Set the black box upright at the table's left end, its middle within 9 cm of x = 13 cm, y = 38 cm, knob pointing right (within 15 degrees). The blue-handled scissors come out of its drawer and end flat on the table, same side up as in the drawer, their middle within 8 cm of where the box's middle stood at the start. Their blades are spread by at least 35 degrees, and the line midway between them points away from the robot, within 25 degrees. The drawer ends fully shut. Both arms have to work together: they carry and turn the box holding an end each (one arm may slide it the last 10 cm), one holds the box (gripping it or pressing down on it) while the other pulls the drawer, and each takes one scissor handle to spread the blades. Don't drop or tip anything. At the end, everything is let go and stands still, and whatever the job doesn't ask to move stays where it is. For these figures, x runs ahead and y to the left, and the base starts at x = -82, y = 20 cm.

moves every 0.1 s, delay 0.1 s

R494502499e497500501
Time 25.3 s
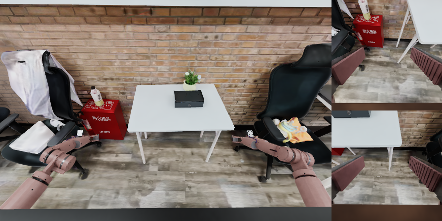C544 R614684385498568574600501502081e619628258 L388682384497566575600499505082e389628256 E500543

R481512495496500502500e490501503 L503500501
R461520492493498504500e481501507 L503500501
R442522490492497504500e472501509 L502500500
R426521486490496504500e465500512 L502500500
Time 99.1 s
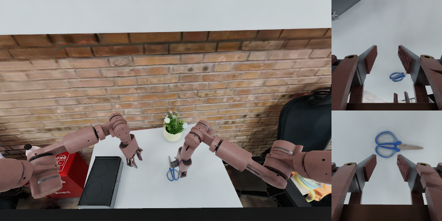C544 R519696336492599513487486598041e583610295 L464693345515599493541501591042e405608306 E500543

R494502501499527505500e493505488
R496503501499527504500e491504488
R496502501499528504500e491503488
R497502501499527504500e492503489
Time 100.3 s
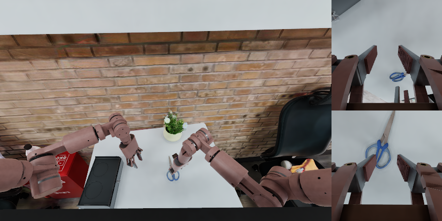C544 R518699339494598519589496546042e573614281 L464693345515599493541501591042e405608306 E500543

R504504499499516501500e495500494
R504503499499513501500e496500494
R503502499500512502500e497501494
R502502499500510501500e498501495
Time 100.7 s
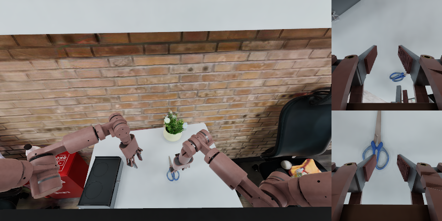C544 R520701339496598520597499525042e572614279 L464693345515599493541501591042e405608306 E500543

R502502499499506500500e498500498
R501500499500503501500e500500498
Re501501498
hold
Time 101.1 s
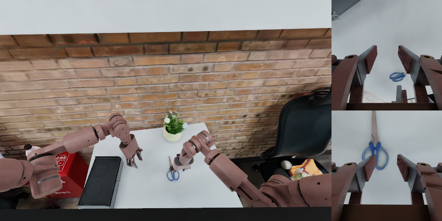C544 R520701338496598520598500519042e571614278 L464693345515599493541501591042e405608306 E500543

hold
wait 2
L511505495500497497500e501506494
L536516482500489490500e504520477
L563523468499480483500e508532457
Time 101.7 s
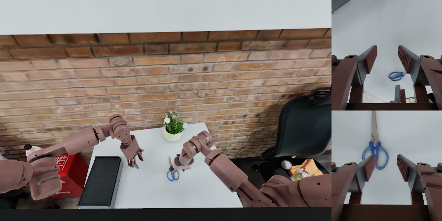C544 R520701338496598520598500519042e571615278 L471696342522597495533497594042e406612300 E500543

L576519460497473478500e511536442
L572508461495471476500e510532437
L555499469494474479500e509523444
L531496482495484487500e506512464
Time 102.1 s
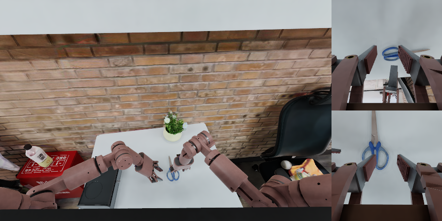C544 R520701338496598520598500519042e571615278 L502700329553585507490498599042e410623281 E500543

L511498493498494495500e503504487
L502500498
hold
hold
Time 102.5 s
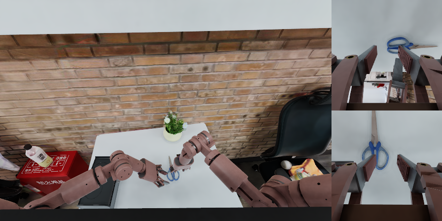C544 R520701338496598520598500519042e571615278 L504700327556582509484500599042e412625274 E500543

hold
R500504500500500500495 L505503501500500500495
R500508500500500500495 L509506502500501500495
R501505499499500499491 L507503501500501500495
R501504499500501500490 L506503502500500500491e512498496
R500506500500501500490 L507505502500500500492e514497496
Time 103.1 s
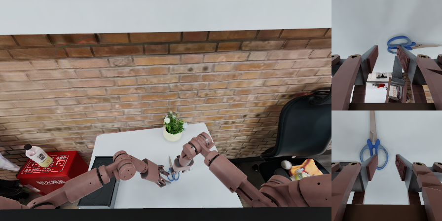C544 R520703338496598520598500518031e571614278 L507702328556582508485500599034e414624275 E500543

R501506500500500500491e503499506 L508503501
R500504500500500500490e505500505 L507503502500500500492
R501504501500500499493 L506504502500500500495
R501503501 L505503501500500500495
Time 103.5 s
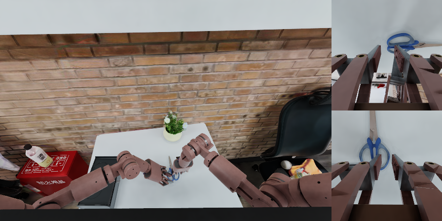C544 R520706337496598519598500518020e572614279 L510704328556582508485501599025e418623275 E500543

R500503500 L505502501
R500502500 L503501501
R500502500 L502502501
R500502500 L503504501
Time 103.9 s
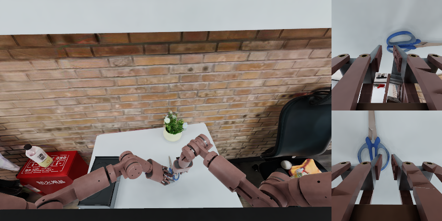C544 R520707337497598519598500518018e572614279 L512705329556582508485501599023e420623276 E500543

R501502500 L503503500
R501502500 L502503500
R500502500 L501502500
Re504500504 L501502501
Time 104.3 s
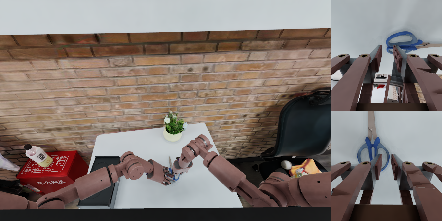C544 R520708337497598519598500518018e572614279 L513706329556582508485501599023e421622277 E500543

R500502500e505501504 L501503500
R501502501 L500502500
R500502500 L500502500
R500502500 L500503500
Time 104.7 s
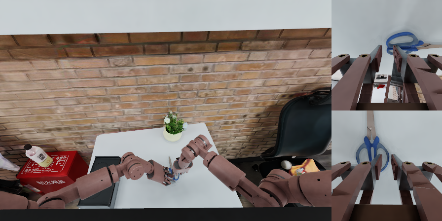C544 R520709337497598519598500518018e572614281 L513707329556582508485501599023e421622277 E500543

L500502500
R500501500 L500502500
R500502500 L500502500
R501502500 L500502500
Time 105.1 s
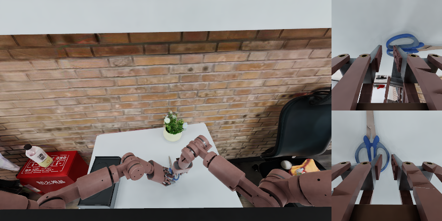C544 R520709337497598519598500518018e572614281 L513708329556582508485501599023e421622278 E500543

R500502500 L500502500
L500502500
R500501500 L500503500
R500502500 L500502500
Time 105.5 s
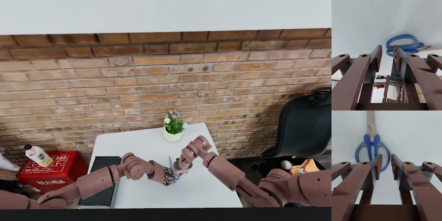C544 R521710338497598519598499518018e572614281 L514708330557582509485500599023e421621278 E500543

R500501500500500500495 L500501500500500500495
R500500500500500501495 L500501500500500500495
R500500500500500501492 L500501500500500500490
R500501500500500500493 L499501499500500501491
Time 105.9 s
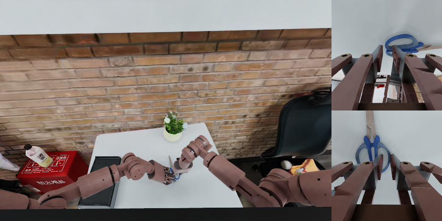C544 R521710338497598520598500518012e573614281 L514708330557582509485500599016e422621278 E500543

R500500500500500500494 L499500499500500501492
R500500500500500500495 L500501499500500500495
R500500500500500500495 L500501500500500500495
R500500500500500500495 L499500500500500500495
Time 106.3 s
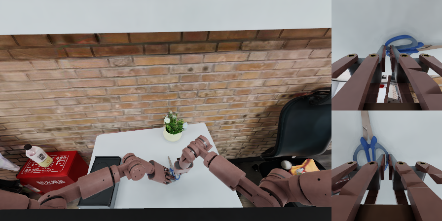C544 R522710338497598520598499518006e573614281 L514709330557582509485500599008e422621278 E500543

R500500500500500500505 L499500499500501500495
L500500499500501500495
hold
hold
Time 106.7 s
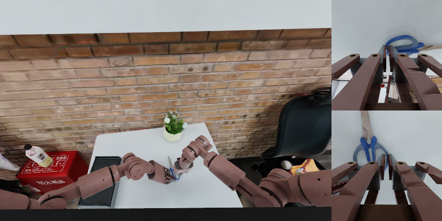C544 R522710338498598520598499518006e573614281 L514709329557582508485501599005e422621278 E500543

hold
L500500500501500500505
hold
hold
hold
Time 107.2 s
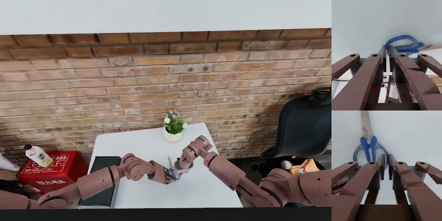C544 R522710338498598520598499518006e573614281 L514709329557582509485500599005e421621279 E500543

hold
R502500502500494500500 L496500500500505501500
R504500504500489500500 L493500500500509501500
R503500504500493500500 L496500501500505500500
R504500504500494500500 L496500501500505500500
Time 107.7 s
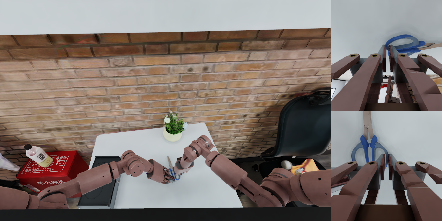C544 R522710338495598519596500527006e575615282 L513709329558582504492501600005e420620282 E500543

R504500504500491500500 L494500501500507500500
R504500504500492500500 L495499502501506500500
R504500504501493500500 L495499501501506500500e493495514
R503500504501493500500 L495500501500506501500e494494515
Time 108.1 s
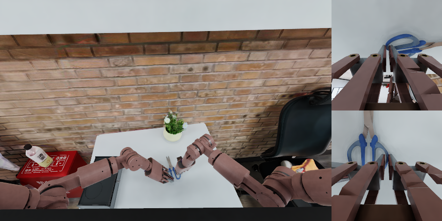C544 R523710340492598518592500540006e578615283 L511708328558581498502501600005e419619286 E500543

R503500503500494500500 L495501502500505501500
R503500503500494499500 L496500502501504500500
R502500503500494499500 L496500501501504500500
R502500503500495500500 L497500501500504501500
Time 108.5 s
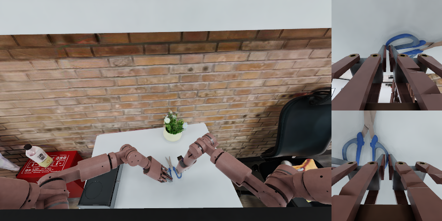C544 R523710341491598518588500547006e580616284 L510709329558581495508500600005e418617290 E500543

R502500503500496500500 L497500501500503501500
R502500502500496500500 L497500501500503500500
R502500502500496500500 L497500501500503500500
R501500503500496500500 L498500501500503500500
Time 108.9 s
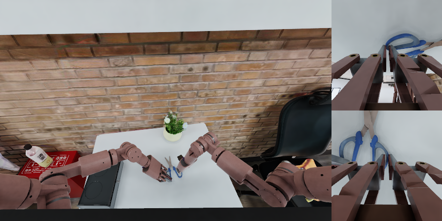C544 R524710342490598517585500553006e581616286 L508708329557581491514501599005e418615293 E500543

R501500502500496500500 L497500501500503500500
R502500502500496500500 L497500501500503500500
R502500502500496500500 L497500501500503501500
R501500503500495500500 L497500501501503501500
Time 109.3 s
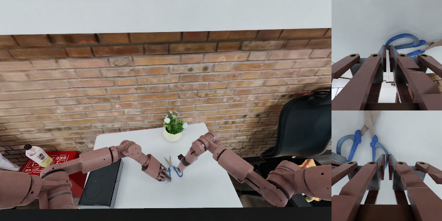C544 R525710343488598516582500558006e582616287 L507708329557581489519501598005e419613296 E500543

R501500503500495500500 L498500501500503500500
R501500502500496500500 L498500501500503500500
R501500502 L498499502501502500500
hold
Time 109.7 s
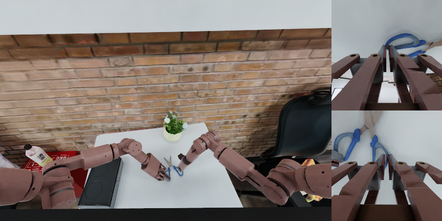C544 R525710344488598516578500562006e583615288 L507708329557581487522500598005e419612297 E500543

hold
hold
hold
R500500500500499499514 L500500500500501500515
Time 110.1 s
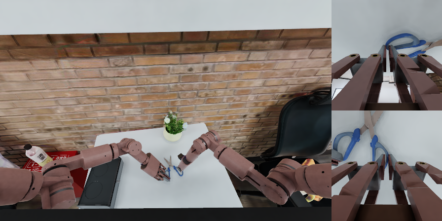C544 R525710344487598516578500562006e583615288 L506708329556582487523500597005e419612297 E500543

R500501500500499499513 L499500500500500500515
R500500500500500500508 L500500500500500500511
hold
hold
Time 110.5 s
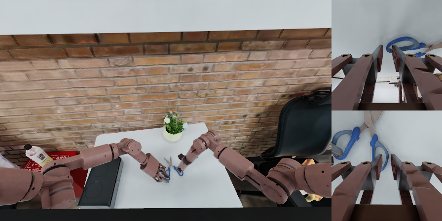C544 R525710344488598515578500563017e583615289 L505709329556582487523500597018e419612298 E500543

hold
hold
R500494500 L500494500
R500489500 L500489500
R500488500 L500488500
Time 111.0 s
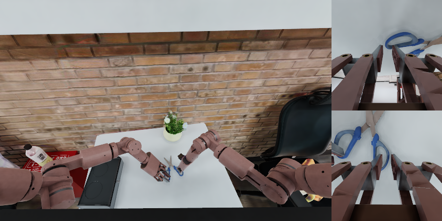C544 R525709344488598515577500563017e583615289 L506707330556582487523500597018e418612297 E500543

R501488499 L499488499
R503488498500500500511 L497488497500500500511
R504488497500500500511 L496489495500500500511
R505488497501500500507 L496490494500500500507
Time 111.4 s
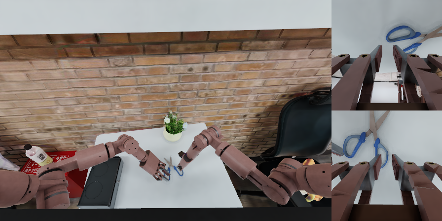C544 R526702344488598515577499564027e585616288 L505701329556582487523500597028e414615296 E500543

R503493499 L498494497
R503493498500500500512 L497494497500500500512
R505490496500500500512 L496490495500500501512
R505489496500500501507 L495489494500500500507
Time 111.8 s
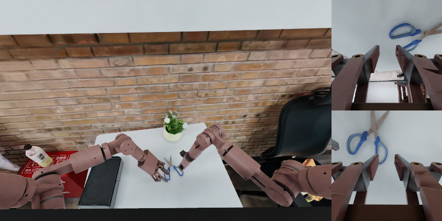C544 R527699343488598516577499564035e587617287 L504697327556582487523500597036e411616294 E500543

R503493498 L497494496
R504493498500500500511 L497494496499500500511
R505490496500500500511 L496490495499500501511
R505489497500500500507 L496489495500500500507
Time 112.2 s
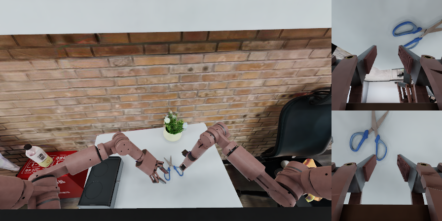C544 R529695341487598516577500564045e589618287 L502693325556582486523501597046e408618293 E500543

R503493498 L498494496
R501498500 L499499498
hold
hold
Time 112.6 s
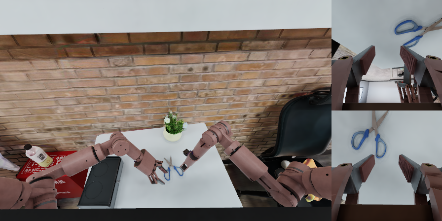C544 R530692340487598516577500564048e591619287 L502691324556582487523500597050e407619292 E500543

hold
hold
hold
hold
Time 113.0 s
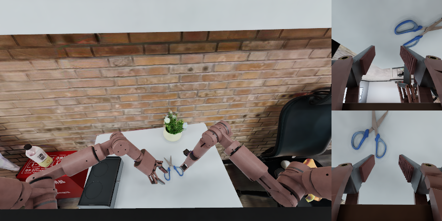C544 R530692340487598516577500564048e591619287 L502691324556582487523500597050e407619292 E500543

hold
hold
hold
hold
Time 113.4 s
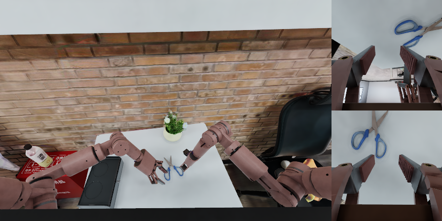C544 R530692340487598516577500564048e591619287 L502691324556582487523500597050e407619292 E500543

hold
hold
hold
hold
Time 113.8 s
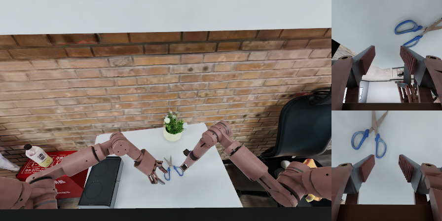C544 R530692340487598516577500564048e591619287 L502691324556582487523500597050e407619292 E500543

done
